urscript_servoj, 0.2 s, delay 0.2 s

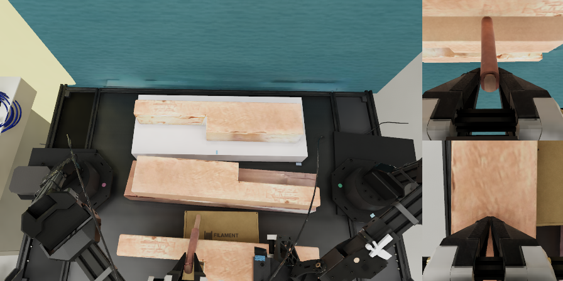R joints 45 2 17 -25 51 55, -228 -87 158, 1 50 -87, 100 -4 -1, 0. L joints -44 35 -35 40 121 60, -209 78 236, 75 -2 -66, 3 100 0, 17. Camera -182 29 915, 35 1 -94, 2 -100 0
servoj([0.7926, 0.0339, 0.3050, -0.4335, 0.8942, 0.9613]) # right
rq_move(255) # right
servoj([-0.7766, 0.6038, -0.6131, 0.7025, 2.1083, 1.0467]) # left
rq_move(177) # left

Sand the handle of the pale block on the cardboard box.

servoj([0.7951, 0.0445, 0.3284, -0.4286, 0.8952, 0.9638]) # right
servoj([-0.7300, 0.6638, -0.7511, 0.6809, 2.1137, 1.1130]) # left
rq_move(255) # left
